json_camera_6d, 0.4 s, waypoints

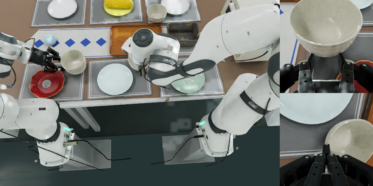R 4 -128 1003, -3 19 98, -14 -97 18, 3. L -399 -145 1040, 74 24 62, 5 91 -42, 47. Camera 931, 0 -41 -91
{"right": {"position": [0.004, -0.128, 1.003], "rotation": [-0.990, 0.131, -0.056, -0.139, -0.974, 0.179], "gripper": 0.003}, "left": {"position": [-0.399, -0.145, 1.040], "rotation": [0.666, -0.341, -0.663, 0.052, 0.908, -0.415], "gripper": 0.047}}

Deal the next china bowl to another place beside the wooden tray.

{"right": {"position": [0.011, -0.128, 1.005], "rotation": [-0.991, 0.124, -0.048, -0.130, -0.979, 0.160], "gripper": 0.032}, "left": {"position": [-0.399, -0.144, 1.041], "rotation": [0.665, -0.341, -0.665, 0.052, 0.909, -0.414], "gripper": 0.047}}
